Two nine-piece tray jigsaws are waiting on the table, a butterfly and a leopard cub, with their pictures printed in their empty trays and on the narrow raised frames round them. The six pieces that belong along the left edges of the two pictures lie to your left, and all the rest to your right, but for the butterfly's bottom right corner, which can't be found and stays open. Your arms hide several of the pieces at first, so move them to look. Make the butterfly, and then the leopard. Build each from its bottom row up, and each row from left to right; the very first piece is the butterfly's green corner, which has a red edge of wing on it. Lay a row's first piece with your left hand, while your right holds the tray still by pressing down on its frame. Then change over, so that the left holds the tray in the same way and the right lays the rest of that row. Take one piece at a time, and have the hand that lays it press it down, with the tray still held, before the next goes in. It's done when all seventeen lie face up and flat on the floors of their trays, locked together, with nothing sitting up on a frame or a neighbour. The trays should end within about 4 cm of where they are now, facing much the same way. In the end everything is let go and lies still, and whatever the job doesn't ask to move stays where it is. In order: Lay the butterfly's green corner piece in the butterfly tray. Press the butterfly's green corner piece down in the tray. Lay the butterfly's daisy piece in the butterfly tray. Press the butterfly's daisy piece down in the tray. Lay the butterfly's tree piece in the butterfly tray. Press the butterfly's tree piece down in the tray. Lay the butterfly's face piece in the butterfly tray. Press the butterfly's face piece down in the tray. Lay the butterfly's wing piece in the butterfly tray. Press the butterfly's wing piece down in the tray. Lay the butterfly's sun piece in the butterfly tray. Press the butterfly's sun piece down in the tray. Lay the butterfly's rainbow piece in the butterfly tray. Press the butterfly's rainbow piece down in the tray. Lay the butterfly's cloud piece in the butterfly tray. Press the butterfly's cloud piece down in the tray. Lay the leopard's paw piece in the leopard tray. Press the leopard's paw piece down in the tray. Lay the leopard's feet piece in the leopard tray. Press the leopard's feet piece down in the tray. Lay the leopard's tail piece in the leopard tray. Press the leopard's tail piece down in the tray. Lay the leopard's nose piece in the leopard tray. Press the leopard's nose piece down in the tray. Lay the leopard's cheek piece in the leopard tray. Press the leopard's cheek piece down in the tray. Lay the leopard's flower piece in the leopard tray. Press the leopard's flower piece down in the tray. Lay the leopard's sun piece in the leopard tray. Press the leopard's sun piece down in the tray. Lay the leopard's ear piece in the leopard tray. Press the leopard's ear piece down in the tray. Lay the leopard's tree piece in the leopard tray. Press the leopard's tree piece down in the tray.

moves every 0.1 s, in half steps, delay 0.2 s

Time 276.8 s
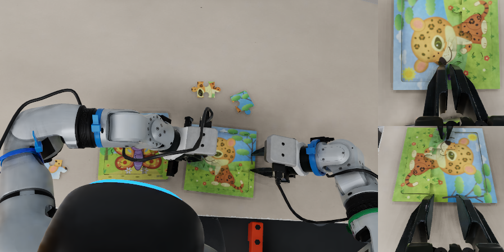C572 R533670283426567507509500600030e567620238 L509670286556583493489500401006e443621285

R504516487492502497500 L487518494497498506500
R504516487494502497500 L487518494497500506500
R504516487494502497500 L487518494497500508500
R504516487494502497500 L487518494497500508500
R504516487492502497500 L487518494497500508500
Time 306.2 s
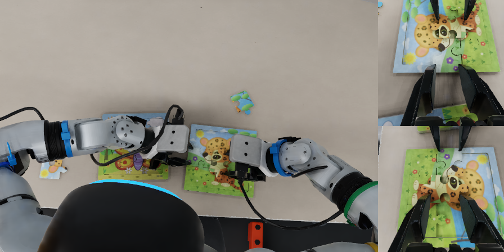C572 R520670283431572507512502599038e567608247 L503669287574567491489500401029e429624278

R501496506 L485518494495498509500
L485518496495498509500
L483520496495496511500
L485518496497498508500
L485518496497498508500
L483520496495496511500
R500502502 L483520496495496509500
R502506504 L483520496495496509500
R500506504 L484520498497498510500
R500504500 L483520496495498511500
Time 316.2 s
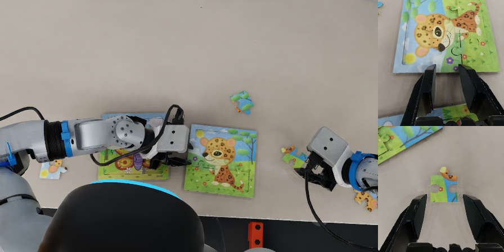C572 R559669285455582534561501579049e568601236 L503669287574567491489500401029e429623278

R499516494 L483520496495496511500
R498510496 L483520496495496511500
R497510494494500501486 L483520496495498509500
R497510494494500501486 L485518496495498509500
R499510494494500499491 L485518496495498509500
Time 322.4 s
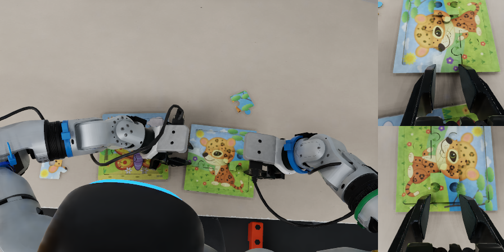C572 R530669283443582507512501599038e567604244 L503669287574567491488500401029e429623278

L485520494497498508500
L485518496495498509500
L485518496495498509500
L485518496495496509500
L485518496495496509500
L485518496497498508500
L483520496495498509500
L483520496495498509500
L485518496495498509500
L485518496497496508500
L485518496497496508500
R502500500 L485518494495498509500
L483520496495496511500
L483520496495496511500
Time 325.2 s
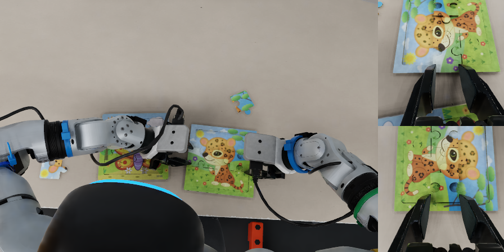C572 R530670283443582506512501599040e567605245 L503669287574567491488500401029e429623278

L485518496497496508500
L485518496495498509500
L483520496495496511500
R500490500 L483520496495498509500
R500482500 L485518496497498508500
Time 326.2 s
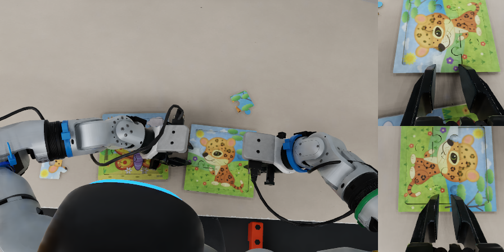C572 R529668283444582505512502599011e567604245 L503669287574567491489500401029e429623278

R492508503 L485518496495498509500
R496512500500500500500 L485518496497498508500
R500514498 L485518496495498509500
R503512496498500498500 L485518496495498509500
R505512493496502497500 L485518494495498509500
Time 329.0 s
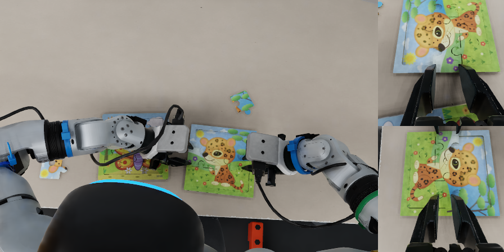C572 R530668282433574505511504599022e567606244 L503669287573567491489500401029e429623278

R501488510507500505500 L491450505500476500500
R499492508 L478444515502464500500
R497494506 L454458516500458502521
R499496504 L441472511500458500521
R499496504 L431484511500456502512
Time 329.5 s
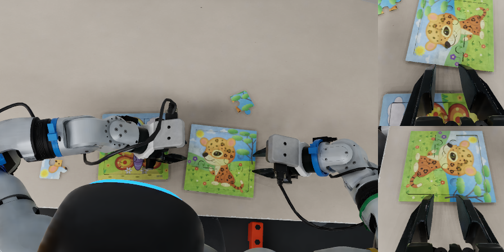C572 R534668282426567506510501600030e567609244 L499664289570571504506500400034e426619276

L435484510502458500500
L436484502502458500500
L433484496500458500500
L434484490500456498500
L434484490500456498500
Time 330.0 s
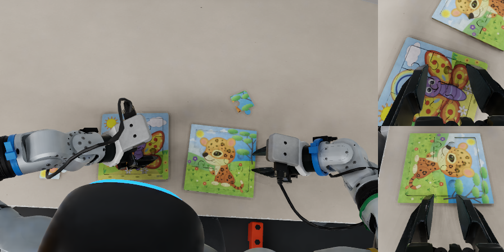C572 R533667283426567507510501599030e567609244 L481663291561575526539500408050e415612266

L435486492500456498500
L435486494500456498500
L435488492500456498500
L430492490498456498500
L430492490498454496500
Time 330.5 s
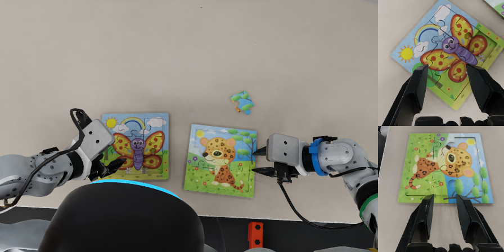C572 R533667283426567507510501599030e567609244 L463662289546578543568501426050e410599254

L426494491498452496500
L426496491496452499500
L422498491496452499500
L418500490494452499500
L418500490494452501500
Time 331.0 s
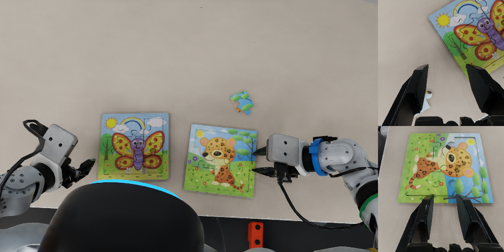C572 R533667283426567507510501599030e567609244 L447661287528579554588501452050e413587248

L440500491496464500500
L454510484496470500500
L461518479496472500500
L461520477496472502500
L465516480498476502500
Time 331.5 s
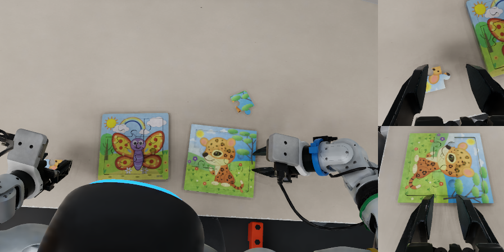C572 R533667283426567507510501599030e567609244 L435661284515581557597499476050e416583246

L474510485498484502500
L480508484498488502500
L484510484498490502500
L486510482498488502500
L486510482498490502500
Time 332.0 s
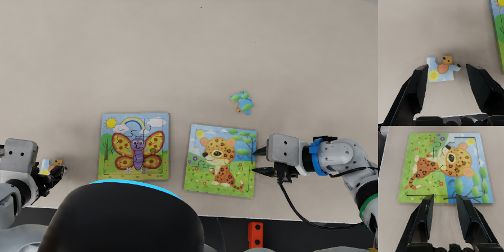C572 R533667283426567507510501599030e567609244 L430664281507582557599499489050e414585247

L484510482498490502500
L486510484498490502500
L489506489498492502500
L491502491
L493500493
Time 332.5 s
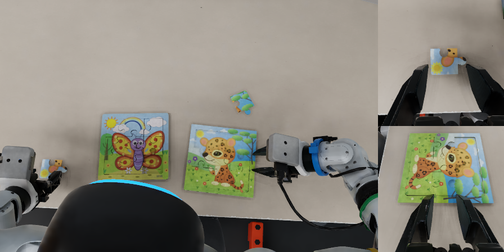C572 R533667283426567507510501599030e567609244 L428666279503582557600500494050e413587247

L493500493
L493500493
L493500493
L495500495
hold
hold
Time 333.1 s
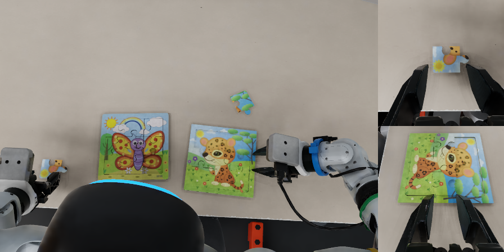C572 R533667283426567507510501599030e567609244 L428666278502582556600500496050e413587247

hold
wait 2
L500506500
R500500502 L500510500
R500508502 L500510500
R500516502 L498506500
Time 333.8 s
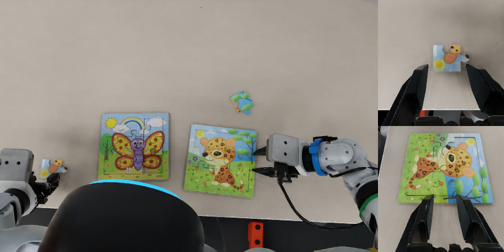C572 R533667283426567507510501599030e567609244 L428667278502583556600500496050e413588247

R500518502 L498512500
R500516500 L498520500500502500500
R503516494498498496500 L498522498
R505518489494498497500 L496520497498502500500
R504518485492500497500 L498512496
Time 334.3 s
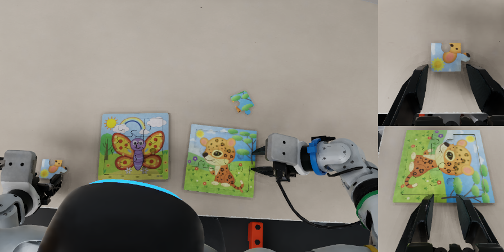C572 R533669284426566508510500599030e567611245 L428669278502583556600500496050e412590248

R504520485492500497500 L498508498
R504518485492502497500 L500506496498500500486
R504518483492500497500 L501506496498500500486
R504518483492500497500 L503506496498500500492
R504516485492500497500 L503506496
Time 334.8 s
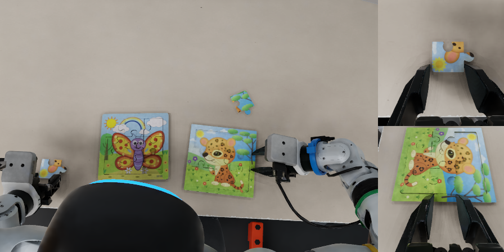C572 R534670284426567507510500600030e567611246 L427671278502582557600501496043e411592248

R504516485492500497500 L501506494
R504516485492502497500 L501506494
R504516485494500497500 L502498498498502498506
R504516485494500497500 L502492500
R504514485494500497500 L502492500
R502514486492500497500 L502486504
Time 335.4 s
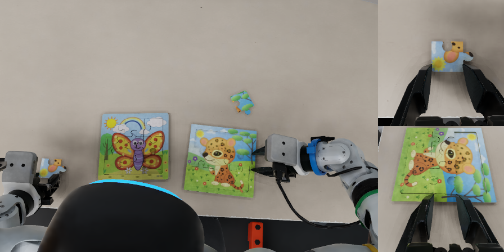C572 R534670284426567507510500600030e567611246 L427671278502582556600501495040e411592248

R504514487492500497500 L503482506
R504516487492500497500 L501480506
R504514487494500497500 L501480506
R504514487494500497500 L501486506
R504514487494500497500 L501490506
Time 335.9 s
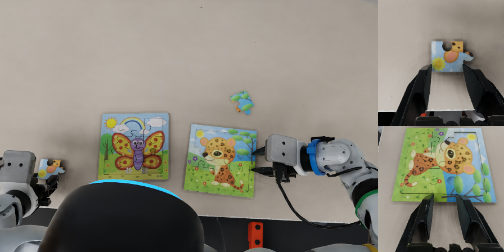C572 R534670284426566507510500600030e567611246 L428668277502583555600501494040e412589247

R504516485494500497500 L501494506
R504516485494500497500 L499496506
R504514485492500497500 L499496506
R504514485491500495500 L499496506
R504516485491500495500 L499496504
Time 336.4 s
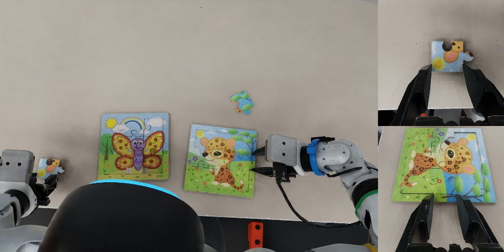C572 R534670284426566507510500599030e567611246 L428667277503583555600500495040e413587247

R504516487494500497500
R504514487494500497500
R504514487494500497500
R504516485494500497500
R504514487494500497500
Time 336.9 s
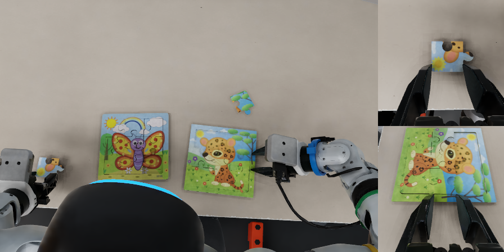C572 R534670284426566507510500599030e567611246 L428667278503583556600500495040e413587247

R504514485494500497500
R504516485491500495500 L515488504500510500500
R504514485492500497500 L531474508500522500500
R504516485491500495500 L556474511500536500500
R504514487494500497500 L576484513498544498500
R504514487494500497500 L562494511500534498500
R504514487494498497500 L562498513500536500500
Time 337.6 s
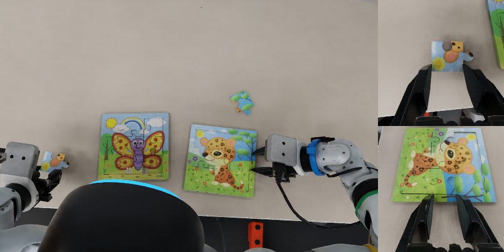C572 R533670284426566508510500599030e567611245 L433663280509582556598500483040e415584246

R504516485494500497500 L570500514500540502500
R504516487494500497500 L558500511500532502500
R504516485492500497500 L556500511498532502500
R504516485492500497500 L562502515498536502500
R504516487492500497500 L554500514500530500500
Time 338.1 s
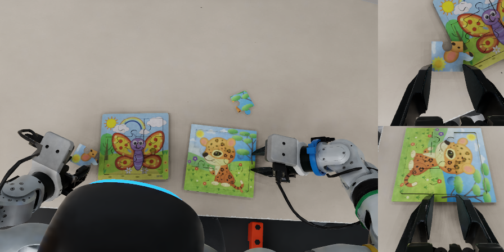C572 R533670284426566508510500599030e567611245 L447662283524582552591500458040e413588248

R504516487492500497500 L552500514500532504500
R504516485491500495500 L559500519500536504500
R504516485493500495500 L550500516500530502500
R504516485493500495500 L544502515501530506500
R504514485494500497500 L555500519503534506500
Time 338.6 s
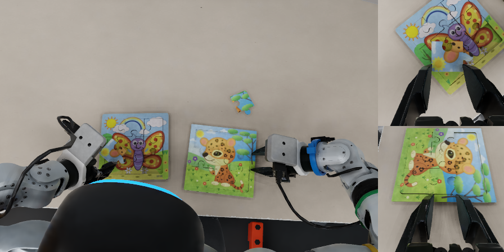C572 R533670284426566507510500599030e567611246 L462662286538582543577498436040e411598253

R504514485492500497500 L551498518502530502500
R504514485492500497500 L544502517500528504500
R504516485492500497500 L553502520500534504500
R504514487494500497500 L553498518502528500500
R504514487494500497500 L545502519502528504500
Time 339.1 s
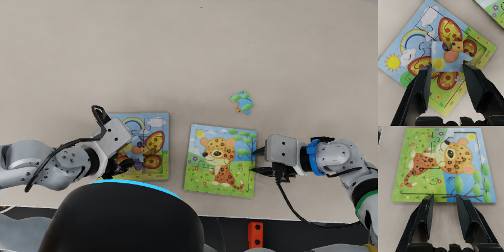C572 R533670284426567508510500599030e567611245 L473662288546582533559499420040e413609262

R504516487492500497500 L557500521502534504500
R504516487492500497500 L553496522504530501500
R504516487492500497500 L547500524502528504500
R504516487494500497500 L557500525502532502500
R504514487494500497500 L553496524504528500500
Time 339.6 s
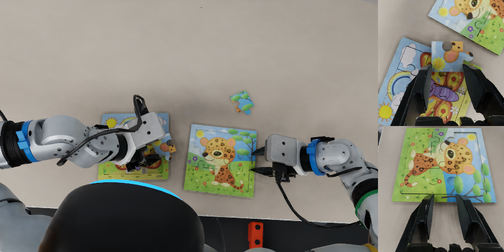C572 R533670284426566507510500599030e567611246 L486663290553583520538498407040e422616274

R504514487494500497500 L546498527506526501500
R504516485492500497500 L550496526506526501500
R504516485492500497500 L557492525506528499500
R504516487494500497500 L543502525504524500500
R504514487494500497500 L535506522504522498500
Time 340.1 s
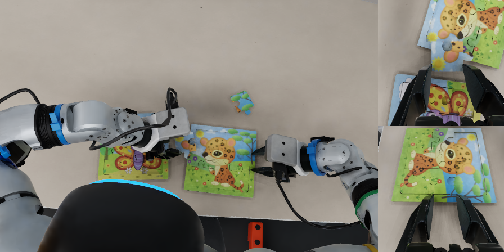C572 R533670284426566507510500600030e567611246 L498663293556583506515497401040e432617281

R504514487493500495500 L533506520506522497500
R504516485491500495500 L528502519508518497500
R504516485491500495500 L526500517508516497500
R504516487494500497500 L522494515505510495500
R504514487494500497500 L520494516505510495500
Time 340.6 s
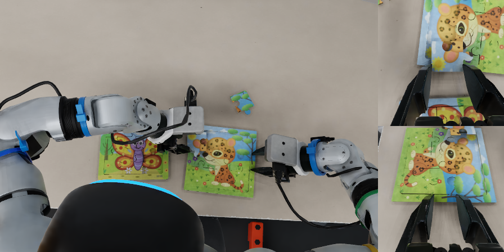C572 R533670284426567507510500599030e567611246 L503667294555584497500497400040e438617285

R504514485494500497500 L520496514505510495500
R504516485492500497500 L522498513507514495500
R504516485492500497500 L522496513507512495500
R504516485492500497500 L518492514508508497500
R504514487494500497500 L513490510506504497500
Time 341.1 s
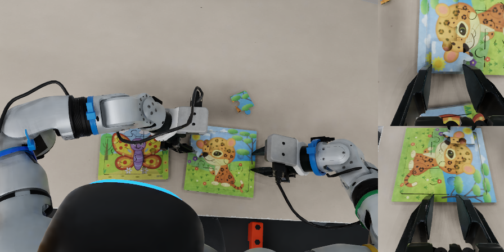C572 R533670284426567507510500599030e567611246 L505669295555583493492496400040e441618285

R504514487494500497500 L511490509
R504516487494500497500 L511490509
R504516487492500497500 L509490509
R504516485492500497500 L509488509
R504516485492500497500 L507490507
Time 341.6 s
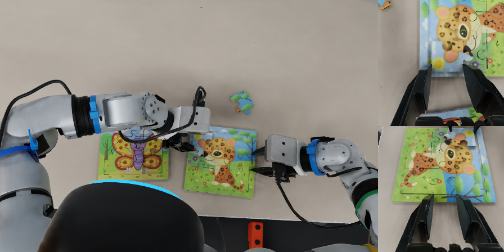C572 R533670284426566507510500599030e567611246 L506669295555583492489497401040e442618286

R504514487494500497500 L507490507
R504514487494500497500 L507492505
R504516487492500497500 L504494503
R504516487492500497500 L502498500
R504516487492500497500
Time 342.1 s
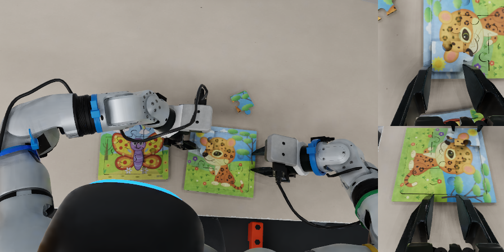C572 R533670284426566507510500600030e567611246 L507668296556583493489499401040e442617286

R504516487493502495500
R504516487493502495500
R504516485491500495500 L500504500
R504516485492500497500 L500508502
R504514485492500497500 L500508500
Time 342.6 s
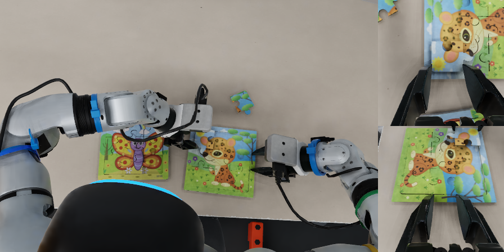C572 R533670284426566508510500599030e567611245 L507668297556583493489499401040e442617286

R504514487494500497500 L498508500
R504516487494500497500 L498506498
R504514487494500497500 L498506498
R504516487494500497500 L498506498
R504516485492500497500 L498506498
R504516485492500497500 L498504498
R504516485492500497500
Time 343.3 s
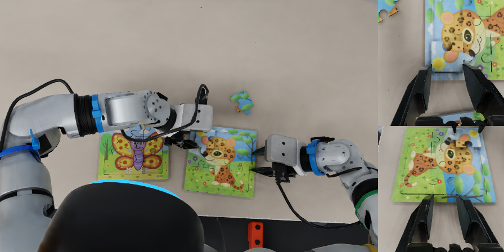C572 R533670284426566508510500599030e567611246 L507669297556582494489500401040e442618286

R504516487492500497500
R504514487492500497500
R504516487493500495500
R504516487493500495500
R504516485493500495500
R504516485492500497500
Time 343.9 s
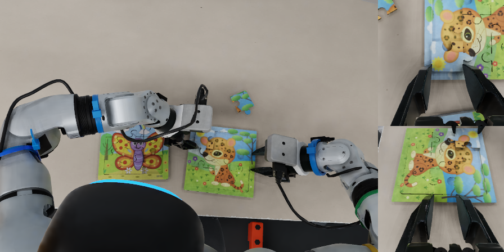C572 R533670284426566507510500599030e567611246 L507669297556583493489499401040e442618286

R504514485492500497500
R504514487492500497500 L500500500500500500514
R504516487492500497500 L500500500500500500510
R504516487492500497500 L500500500500500500505
R504514487494500497500
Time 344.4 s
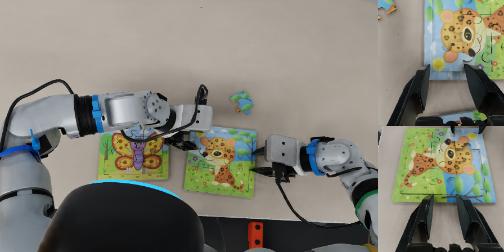C572 R533670284426566507510500599030e567611246 L507669297556583493489499401048e442618286

R504516487494500497500
R504516487494500497500
R504516485492500497500 L500490500
R504516485491500495500 L500482500
R504516485491500495500 L510484499500500500465
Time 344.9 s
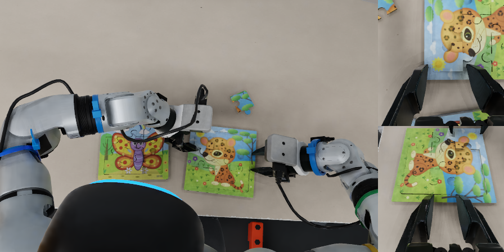C572 R533670284425566507510500600030e567611246 L507669297556583493489499401050e443618286

R504516485491500495500 L524488499500498498465
R504514485494500497500 L524500499500498500478
R506516485494500497500 L517504504
R504514487494500497500 L507508505
R504514487494500497500 L503510506
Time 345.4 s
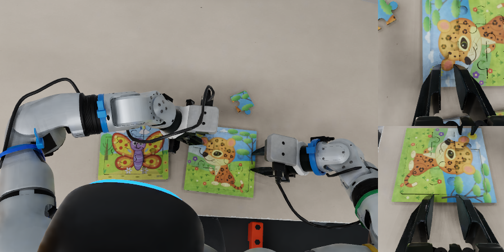C572 R533670284426566507510500599030e567611246 L510668296556583493488499401016e445618286

R504516487491500495500 L499514504
R504516487491500495500 L496514502498500502500
R504516485491500495500 L494512501
R504514487494500497500 L490516499499498506500
R504514487494500497500 L486520498499498506500
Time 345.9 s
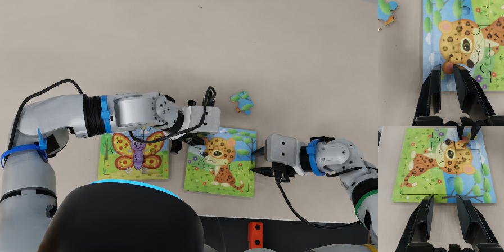C572 R533670284426566507510500599030e567611246 L511669296557582493489499401016e445619286

R504514485494500497500 L484522498497496508500
R504516485494500497500 L482524498497496508500
R504516485494500497500 L482524498497496510500
R504516485494498497500 L484522498497496508500
R504516485492498497500 L484522498497496510500
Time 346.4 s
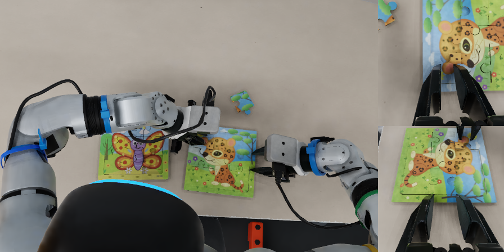C572 R533670284426566508510500599030e567611246 L511669296557582492488499401016e445619286

R504516485492500497500 L483522496497498508500
R504516487491500495500 L483522496497498508500
R504514487491500495500 L485522496497498508500
R504516485491500495500 L483522496497496510500
R506516485494500497500 L483522496497496510500
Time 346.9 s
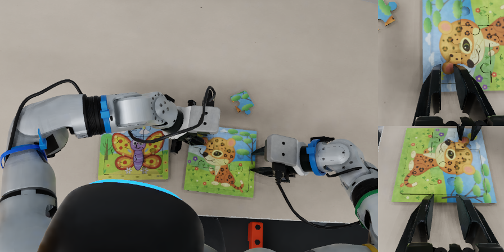C572 R533670284426566507510500600030e567611246 L511669296557582492488499401016e445619286

R506514487494500497500 L483522496497496510500
R504514485494500497500 L484522498497496510500
R504516487494500497500 L484522498497496508500
R504516487494500497500 L484522498497496508500
R506516485491500495500 L483522496497496508500
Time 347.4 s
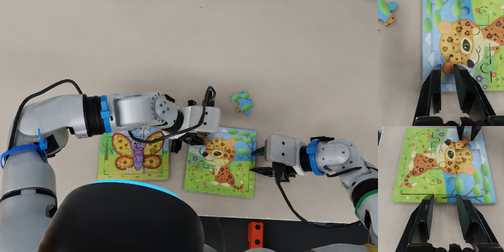C572 R533670284426566507510500599030e567611246 L511669296557582492488499401016e445619286

R506516485491500495500 L482522498497496510500
R506516485491500495500 L478522501497496510500
R504514487494500497500 L476522503499494510500
R504514487494500497500 L476522503499494510500
R506514487494500497500 L474522505499494510500
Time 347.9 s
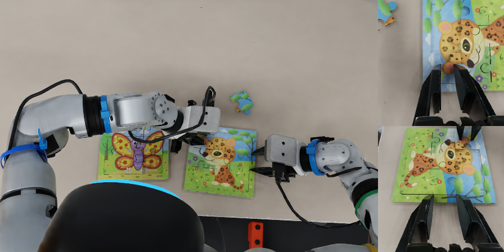C572 R533670284426566507510500599030e567611246 L511669296557582492488499401016e445619286

R506516487491500495500 L472522505497494512500
R506516487491500495500 L472522505497494512500
R506516487491500495500 L472522505497494512500
R504516487494500497500 L474522503499494512500
R504516487494500497500 L474522503499494512500
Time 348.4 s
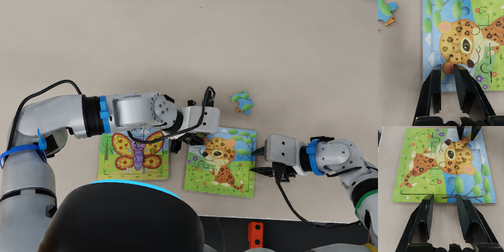C572 R533670284426566507510500600030e567611246 L511669296558581493488499401016e445619286

R504516487494500497500 L474522505499494512500
R506516485491500495500 L476520505497494510500
R506516485491500495500 L476520505497494510500
R506516485491500495500 L478518503497496510500
R504514487494500497500 L480518502497496510500
R504514487494500497500 L480518502497496510500
R506516487494500497500 L480518502499496508500
R506516487494500497500 L480518502499496508500
